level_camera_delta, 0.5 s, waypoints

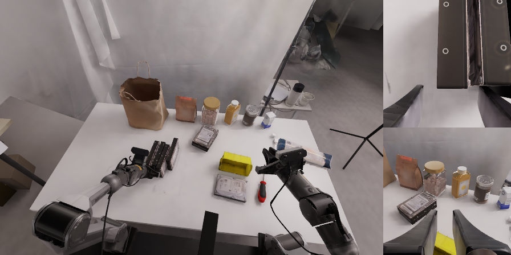R 282 545 347, -20 31 93, 98 0 21, 16. L -196 795 402, 12 84 53, 97 1 -24, 52. Camera 871, 1 77 64, 100 -2 0

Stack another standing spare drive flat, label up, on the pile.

R500500500 L506482517503499498499
